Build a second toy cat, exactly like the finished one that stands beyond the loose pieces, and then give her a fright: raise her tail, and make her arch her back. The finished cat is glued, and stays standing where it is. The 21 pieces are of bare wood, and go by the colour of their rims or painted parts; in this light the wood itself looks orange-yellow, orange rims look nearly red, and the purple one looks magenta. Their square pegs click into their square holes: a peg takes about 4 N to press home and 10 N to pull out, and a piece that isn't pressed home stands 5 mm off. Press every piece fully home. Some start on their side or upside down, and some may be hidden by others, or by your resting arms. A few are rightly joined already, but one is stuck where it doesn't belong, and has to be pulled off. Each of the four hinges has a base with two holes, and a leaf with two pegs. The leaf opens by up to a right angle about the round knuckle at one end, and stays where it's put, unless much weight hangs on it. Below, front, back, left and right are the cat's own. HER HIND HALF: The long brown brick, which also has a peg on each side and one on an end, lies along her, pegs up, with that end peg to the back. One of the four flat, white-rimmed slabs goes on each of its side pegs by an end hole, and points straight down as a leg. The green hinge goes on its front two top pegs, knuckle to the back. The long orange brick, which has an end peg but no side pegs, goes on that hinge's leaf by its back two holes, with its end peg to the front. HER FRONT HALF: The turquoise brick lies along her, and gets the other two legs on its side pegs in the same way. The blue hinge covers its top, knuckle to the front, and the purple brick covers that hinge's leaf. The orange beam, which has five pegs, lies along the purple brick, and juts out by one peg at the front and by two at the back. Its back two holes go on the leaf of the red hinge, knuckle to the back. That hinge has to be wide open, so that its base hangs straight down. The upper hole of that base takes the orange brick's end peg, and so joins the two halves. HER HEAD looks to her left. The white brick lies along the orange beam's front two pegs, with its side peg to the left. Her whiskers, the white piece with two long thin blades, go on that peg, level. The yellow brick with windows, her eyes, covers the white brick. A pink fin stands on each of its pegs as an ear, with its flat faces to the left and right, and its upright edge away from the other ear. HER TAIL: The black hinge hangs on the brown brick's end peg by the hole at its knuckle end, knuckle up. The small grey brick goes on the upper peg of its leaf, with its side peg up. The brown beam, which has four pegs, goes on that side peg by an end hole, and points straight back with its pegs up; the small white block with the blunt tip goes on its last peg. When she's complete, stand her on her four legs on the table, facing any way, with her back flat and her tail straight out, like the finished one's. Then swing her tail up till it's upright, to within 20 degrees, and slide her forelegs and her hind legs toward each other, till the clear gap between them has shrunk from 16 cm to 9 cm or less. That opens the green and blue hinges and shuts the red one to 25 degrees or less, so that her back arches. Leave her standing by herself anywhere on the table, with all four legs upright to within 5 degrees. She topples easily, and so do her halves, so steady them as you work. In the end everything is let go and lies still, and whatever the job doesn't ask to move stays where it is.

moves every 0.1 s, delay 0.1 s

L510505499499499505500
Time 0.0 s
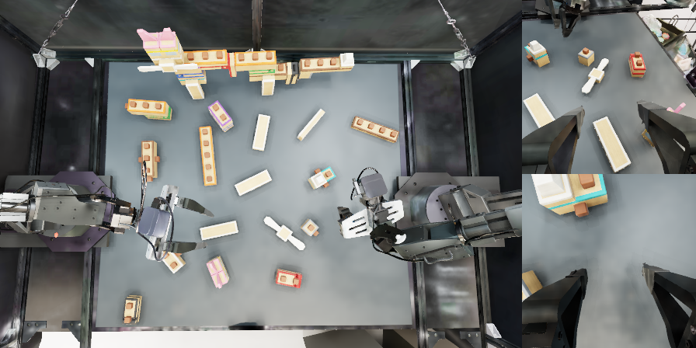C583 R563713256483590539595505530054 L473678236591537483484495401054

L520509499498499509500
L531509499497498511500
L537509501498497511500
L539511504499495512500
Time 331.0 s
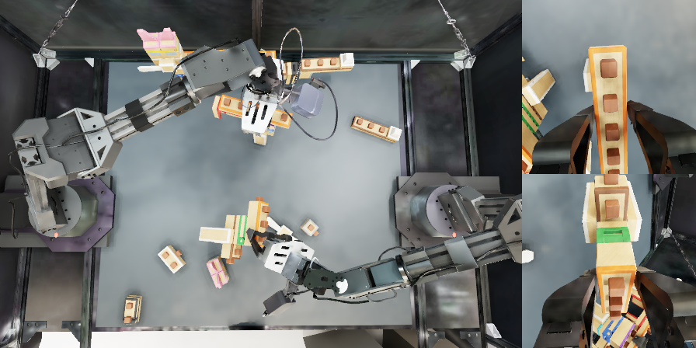C583 R495680239430563534439423518031 L504672299513599496473500404031

L505489499502500497490
L505491499502500497490
L505490499502500496490
L504490499501500497490
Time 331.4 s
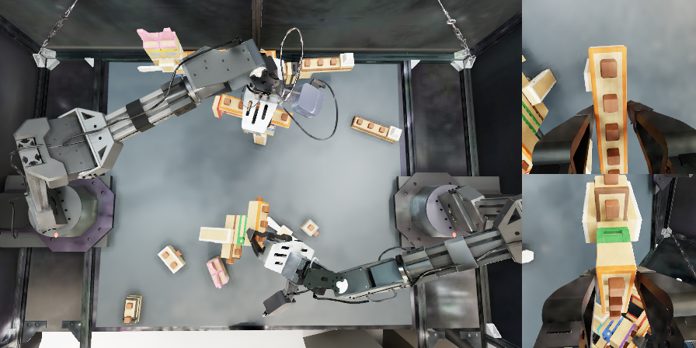C583 R495680239430563534439423518031 L505672299513599496473500404031

L503489498501500497490
L503489498
L503489499501500497490
L503489499501500497490
L503489499501500497490
L502489499
L502490499
L502490500
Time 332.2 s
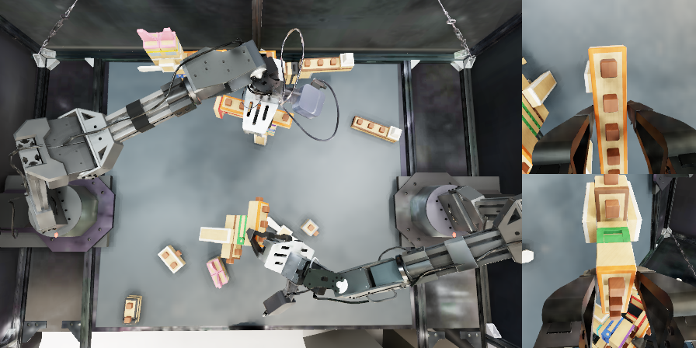C583 R495680239430563534439423518031 L505672299514599497473501404031

L501493500
L500497500
hold
hold
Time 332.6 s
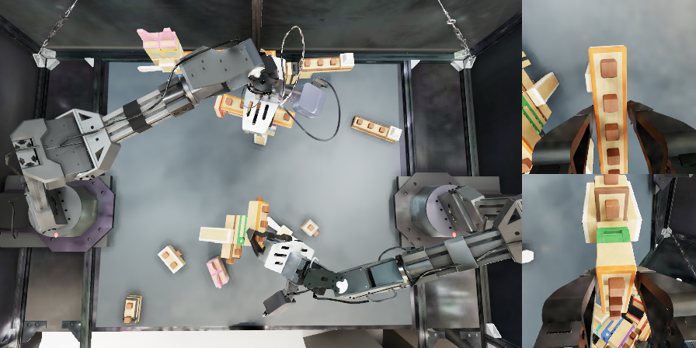C583 R495680239430563534439423518031 L506670298516599497473502404031

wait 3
L500498501502500501490
L500496501503500501490
L500498501
L501501500
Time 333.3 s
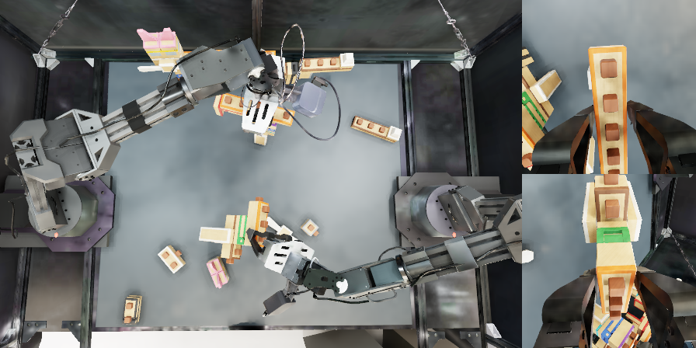C583 R495680239430563534439423518031 L505669299516599499473503404031

L501502500
L501504500
L501504499
L500505499
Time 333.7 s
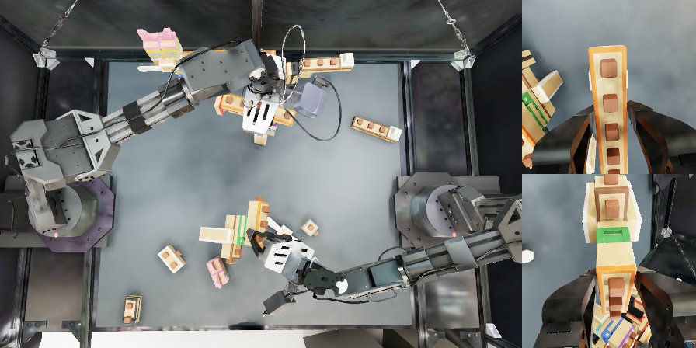C583 R495680239430563534439423518031 L506669299516599500473504404031

L499504498
L499504498
L498504499
L499504499
L499502499
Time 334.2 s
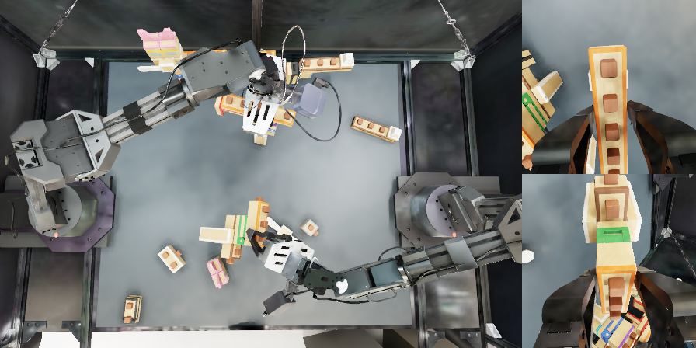C583 R495680239430563534439423518031 L506669299516599500473504404031

L499501500
hold
hold
hold
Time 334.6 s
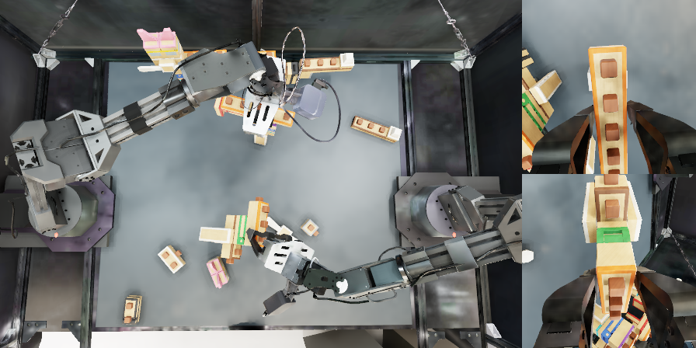C583 R495680239430563534439423518031 L506670299515599500473504404031

hold
L500501500
L500503500
L500504500
L500504500
L500505500
L500505500
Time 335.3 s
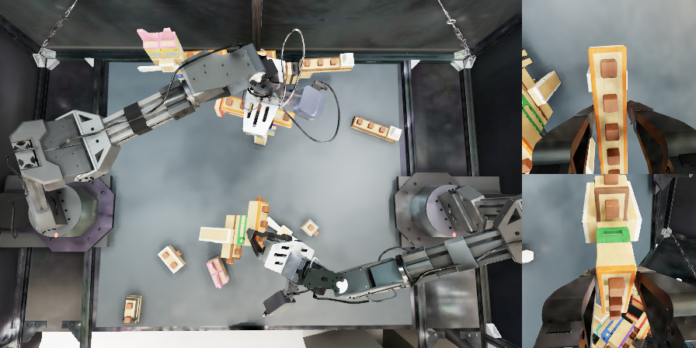C583 R495680239430563534439423518031 L506671299515599500473504404031

L501504500
L500504500
L500503500
hold
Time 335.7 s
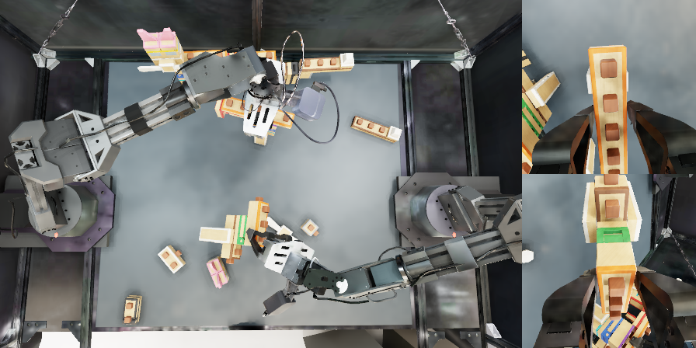C583 R495680239430563534439423518031 L506673299515599500473504404031

hold
hold
L500503500
L500506500
L500509500
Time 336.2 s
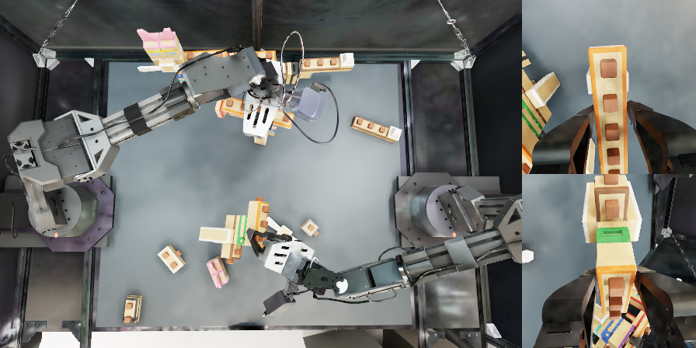C583 R495680239430563534439423518031 L506673299516599500473504404031

L500511500
L500514500
L500516500
L500518500
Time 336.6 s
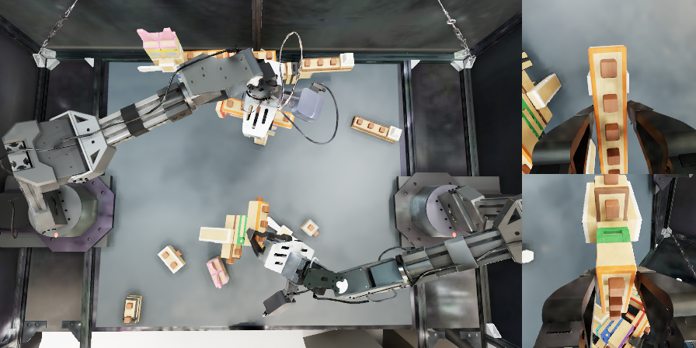C583 R495680239430563534439423518031 L506673298518598501473505404031

L499521500499500503490
L499520501499500503490
L498518501499500504490
L498518501499500504490
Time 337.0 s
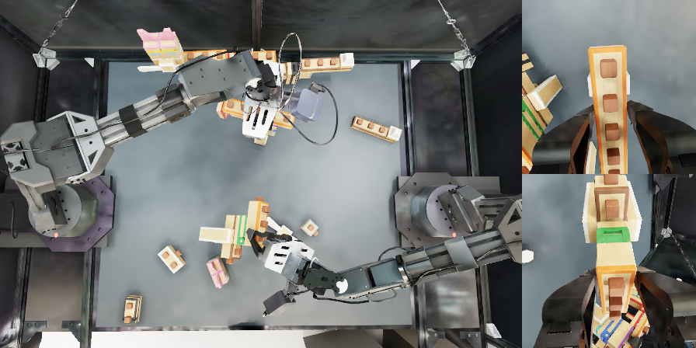C583 R495680239430563534439423518031 L506674298519598501474506404031

L498518501499500504490
L499515500498500504490
L499511500498500504490
L498508501499500504490
L500505501499500503490
L501507501
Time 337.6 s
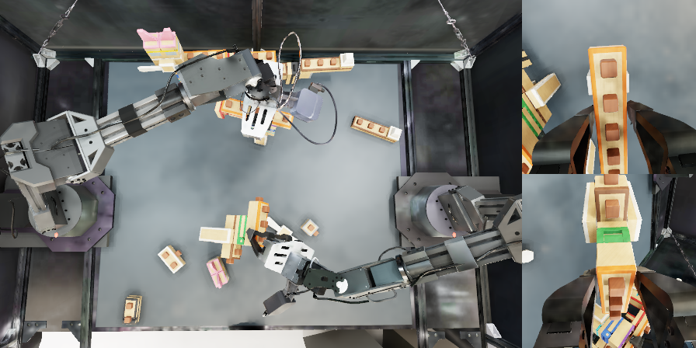C583 R495680239430563534439423518031 L505673298517598501473505404031

L502507501
L502507501
L503507501
L503507501
L503508501
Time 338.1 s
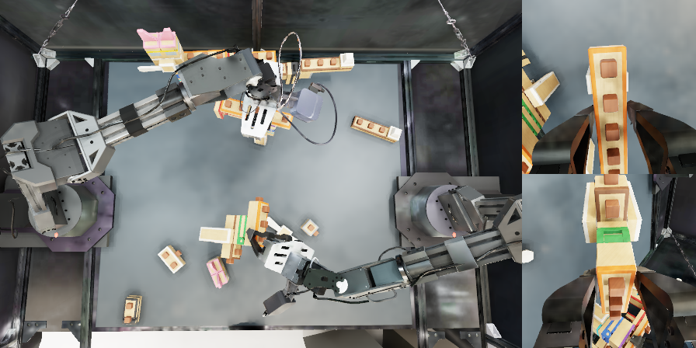C583 R495680239430563534439423518031 L505673298517599500473505404031

L501507500
L500506500
L500505500
L500505500
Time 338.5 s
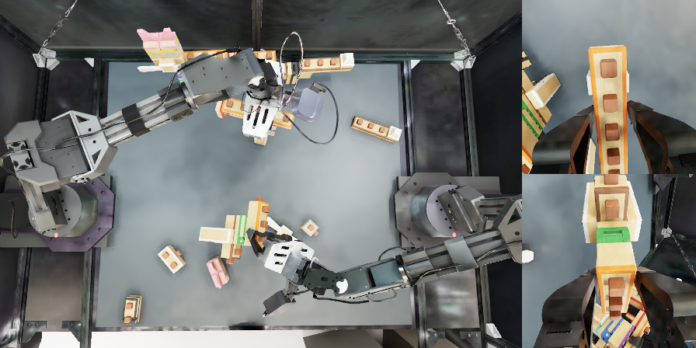C583 R495680239430563534439423518031 L506673298517599500473505404031

L499504500
L499503500
L499503500
L500503500
L500503500
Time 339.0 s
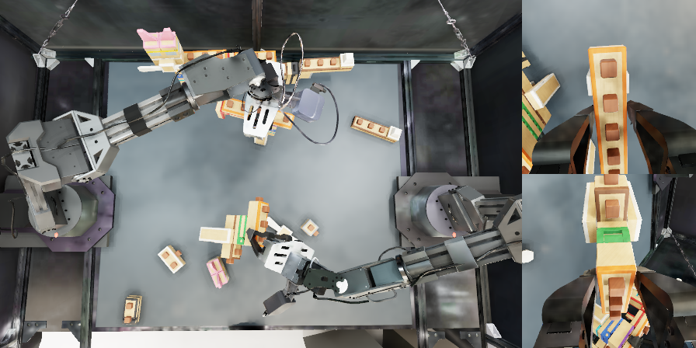C583 R495680239430563534439423518031 L506674298516599500473505404031

hold
hold
hold
R498495501502500499490 L499494500500499500490
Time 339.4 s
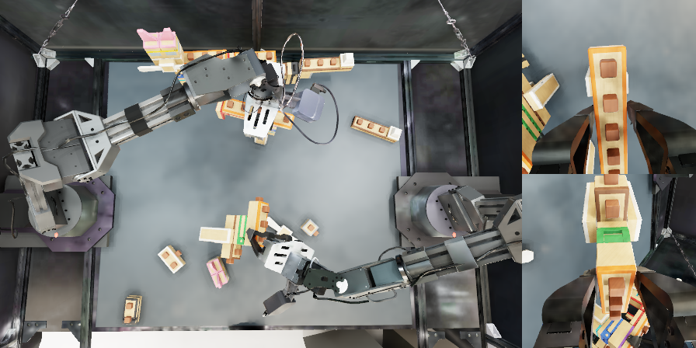C583 R495680239430563534439423518031 L506674298516599500473504404031

R496489503503500498490 L498489500500497500490
R494487503503501498490 L499487500500496500490
R493486503503501496490 L499482499500494500490
R492486505504502495490 L499477499500492499490
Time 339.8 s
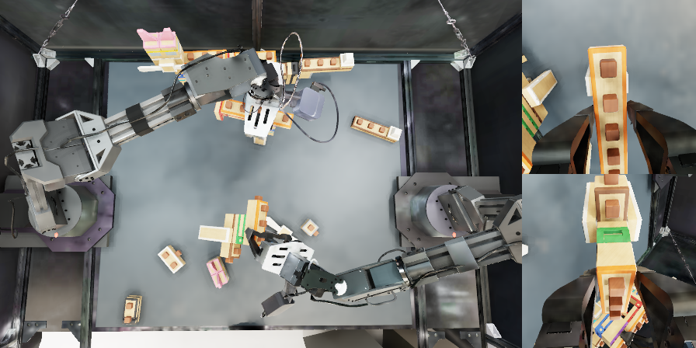C583 R494678240432564537437424515031 L505674298513599500477503403031

R493491504503502496490 L500478500501495497490
R492493505504501494490 L500476499501493496490
R491494507505501491490 L499474498501489496490
R489495507506500487490 L497471498501484496490
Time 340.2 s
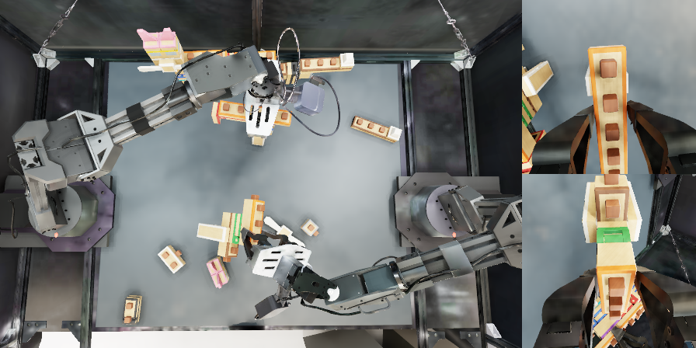C583 R492675241437567540431429510031 L505673298511599500487501401031

R489497508506500485490 L498468497502483495490
R490501505505499483490 L497465497502481494490
R491503504504498482490 L496465497503481493490
R492505501503497482490 L494468497502480494490
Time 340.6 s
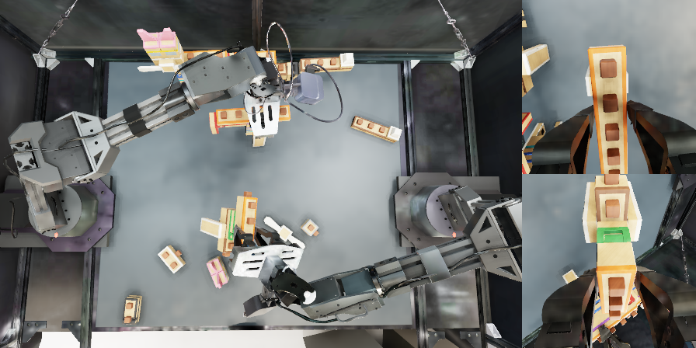C583 R489676242451574545418444503031 L505670297511599502511501401031

R493506500502496481490 L494471496502480494490
R494506498500494481490 L493472497501479494490
R495506497499493481490 L493472496501480494490
R495506497498493483490 L493473497501479494490
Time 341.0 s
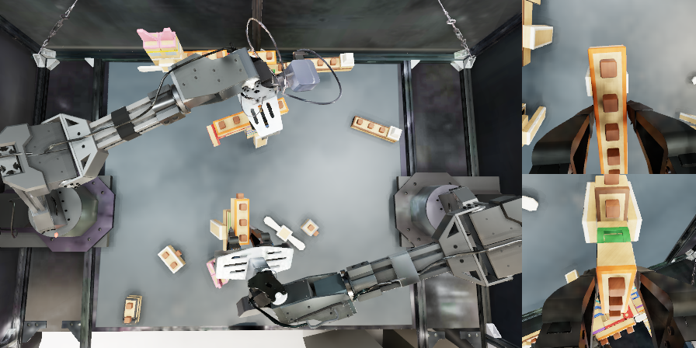C583 R488680241467583544406466494031 L504666297512599505537500407031

R496506496497492484490 L493473497501479494490
R496504497496492486490 L493474496501479494490
R497504498496492487490 L492475496502480494490
R496503502496493489490 L492476497502480494490
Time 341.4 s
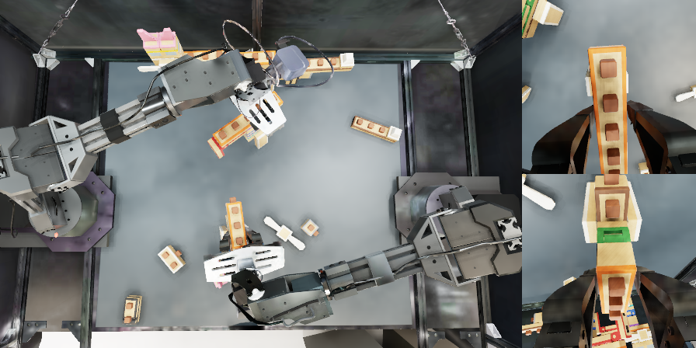C583 R487684239480590539402485484031 L503663296512599508561499421031

R496502505496494491490 L493476496501480494490
R496500508496495493490 L492476497501479494490
R496499511497496494490 L491478497501479494490
R497498508498498497490 L490481497501480494490
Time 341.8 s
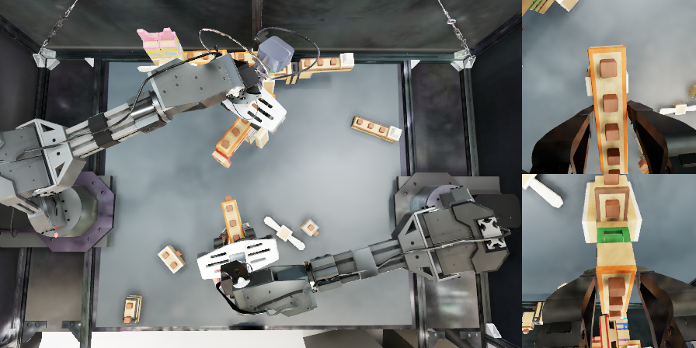C583 R486686240488593534403496477031 L501661296513599511580496441031

R498497504 L489483497501480495490
R498497501 L486487497500480496490
R498497500 L485491495500480497490
R499496500 L489489497501488497490
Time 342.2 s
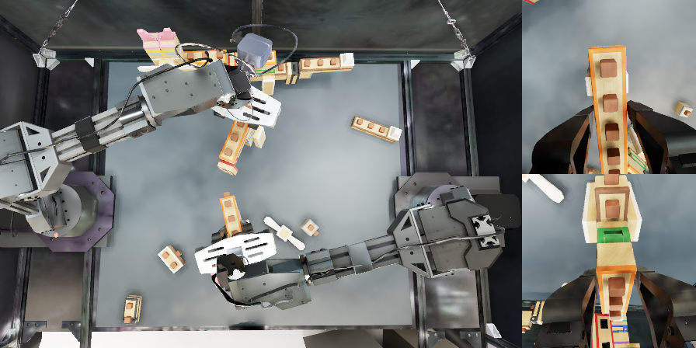C583 R486686241489594533403497476031 L498661295511599513593494464031

R500497500 L489491497501490498490
R500498500 L488493497501489499490
R499498500 L486495497501487499490
R500498500 L486496496501488500490
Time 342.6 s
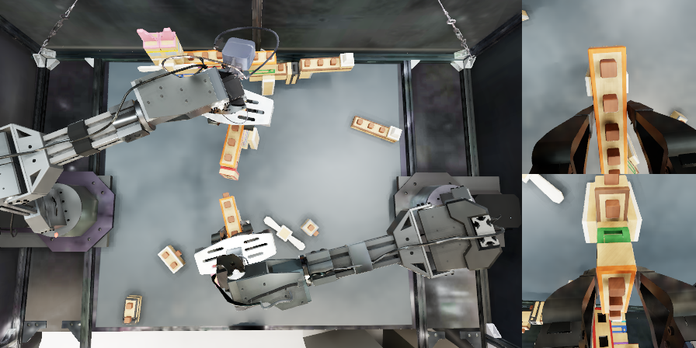C583 R486686241489594533403497476031 L495663294508599513598495480031

R500498500 L486497496501489500490
L485497496501489500490
R500498501 L488495498501492499490
L488495498502493499490
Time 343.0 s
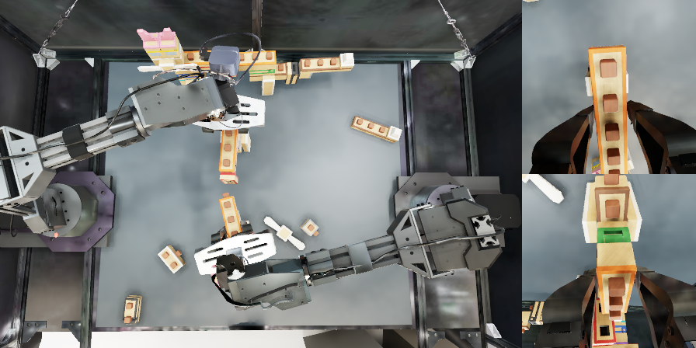C583 R486686241489594533403497476031 L490666293503599512600498494031

L488496498502493500490
L488496498502492500490
L489495498501493500490
L491494499501495499490
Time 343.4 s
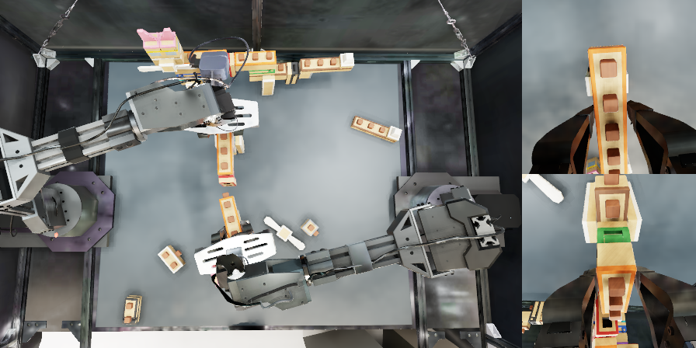C583 R486686241489594533403497476031 L487669292499599512600500504031

L491494499502495499490
L492493500502495499490
L491494499502496499490
L492493500502496499490
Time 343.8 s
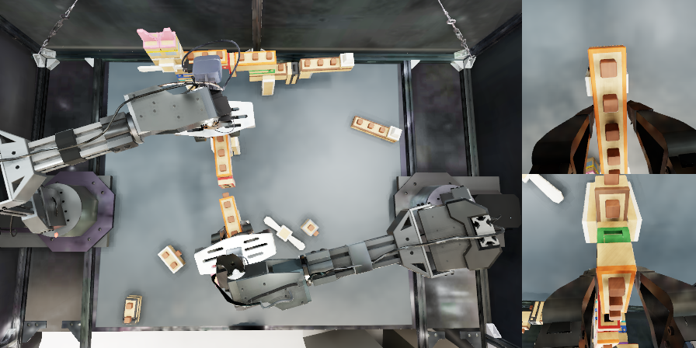C583 R486686241489594533403497476031 L485671291497599512599502511031

L493493500502496499490
L494493500502497499490
L494493499502497499490
L495492500
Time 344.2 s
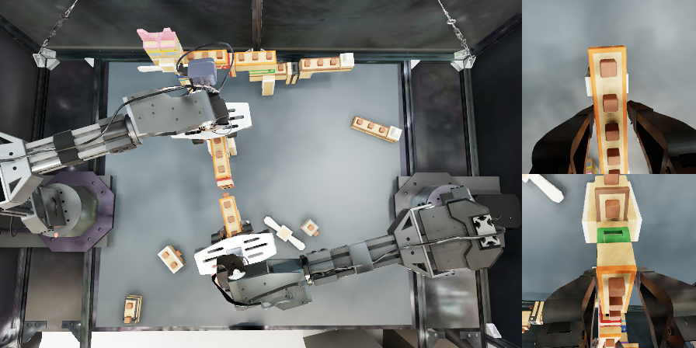C583 R486685241489594533403497476031 L483672291495599512599503515031

L495491500
L495491501502498498490
L495492501502498499490
L495493500502498499490
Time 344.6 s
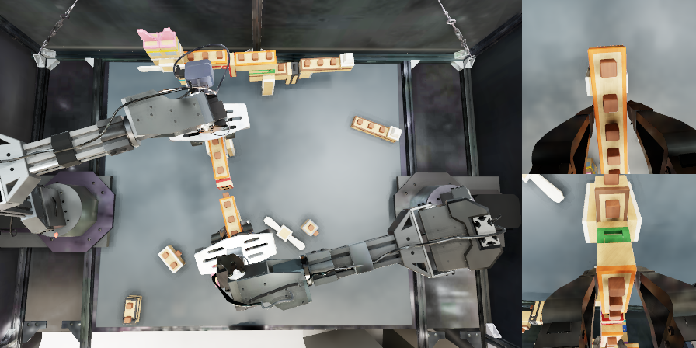C583 R486685241489594533403497476031 L482672291495599512598503518031

L495493500502498499490
L495493501502498499490
L495492501502498499490
L495492501502498499490
